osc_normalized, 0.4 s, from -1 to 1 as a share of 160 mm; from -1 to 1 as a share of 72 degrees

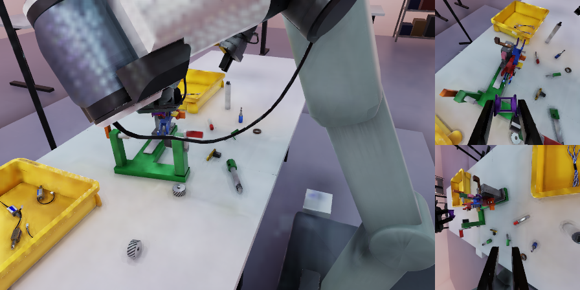R 291 -271 207, 25 56 -79, 0 -82 -58, 17. L 338 87 201, 40 -56 -73, -83 -56 -2, 36. Camera -87 676 538, 33 -77 -54, -92 -39 -1

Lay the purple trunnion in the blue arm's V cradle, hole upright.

[0.000, 0.000, 0.000, 0.000, 0.000, 0.000, 0.26, 0.201, -0.570, 0.018, 0.005, 0.005, -0.164, 1.00]
